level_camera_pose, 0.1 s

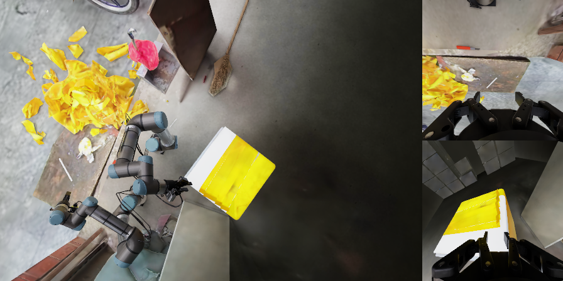R -133 1223 -218, 70 71 -11, -51 38 -77, 44. L -1033 1497 -359, -43 89 14, -33 -1 -94, 88. Camera 2109, 0 100 4, 100 0 0
R467806195570571489449538423044 L242874160457589514467499406088

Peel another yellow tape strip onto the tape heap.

R477812192570570489449538423044
